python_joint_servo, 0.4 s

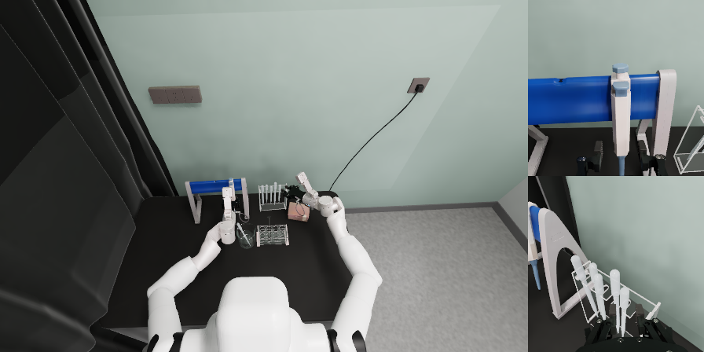R joints 63 35 -58 -55 52 16 30, 703 -146 219, 68 65 -33, 69 -72 0, 23. L joints -50 26 57 -89 -67 23 55, 654 133 215, 94 4 -34, 4 -100 0, 44. Camera -87 -31 1228, 66 0 -75, -2 -100 -1
right.servo_j([1.105, 0.603, -1.016, -0.959, 0.911, 0.274, 0.531])
right.gripper.move(0.023)
left.servo_j([-0.864, 0.450, 0.998, -1.557, -1.168, 0.394, 0.957])
left.gripper.move(0.044)

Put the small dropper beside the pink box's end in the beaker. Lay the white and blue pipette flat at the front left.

right.servo_j([1.139, 0.510, -1.033, -0.826, 0.887, 0.239, 0.553])
right.gripper.move(0.024)
left.servo_j([-0.895, 0.411, 1.010, -1.451, -1.149, 0.372, 0.897])
left.gripper.move(0.046)
